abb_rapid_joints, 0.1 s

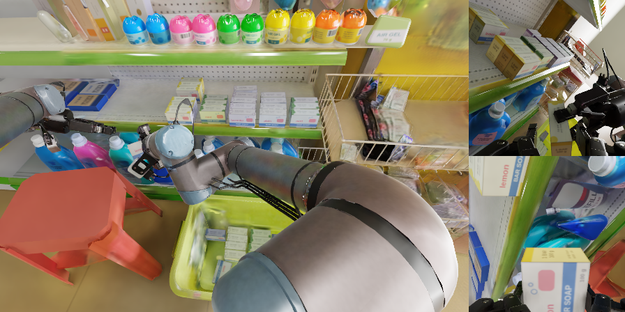R joints 129 -57 89 -174 -78 -85, 526 348 575, 45 64 -62, -54 -35 -76, 65. L joints 114 -70 89 -80 -153 -98, 541 450 640, 16 -90 -41, -71 -39 59, 48. Camera 74 -20 1093, 64 10 -76, 10 -99 -5
T_ROB_R: MoveAbsJ [128.8,-56.5,89.4,-173.6,-78.3,-85.3], vmax, fine, tool0;
T_ROB_R: g_MoveTo 64.8;
T_ROB_L: MoveAbsJ [114.2,-70.0,88.5,-79.8,-152.7,-97.8], vmax, fine, tool0;
T_ROB_L: g_MoveTo 48.2;

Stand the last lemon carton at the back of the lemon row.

T_ROB_R: MoveAbsJ [131.9,-52.9,80.3,-173.9,-85.4,-75.7], vmax, fine, tool0;
T_ROB_R: g_MoveTo 25.2;
T_ROB_L: g_MoveTo 48.0;
